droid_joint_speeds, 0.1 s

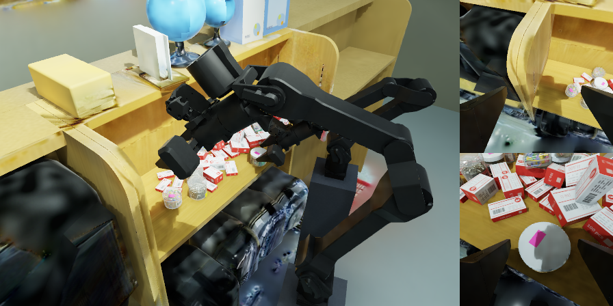R joints 8 46 7 -1 0 0, 246 -197 44, 76 10 -65, 13 -99 0, 78. L joints 2 65 83 -58 1 2, 308 239 334, 77 1 -64, 0 -100 -1, 86. Camera 35 667 697, 28 -75 -60, -94 -35 0

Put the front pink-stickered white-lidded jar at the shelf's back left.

[-0.01, 0.14, -0.04, 0.17, -0.03, -0.03, 0.09, 0.01, -0.01, 0.05, -0.06, 0.01, 0.01, 0.00]
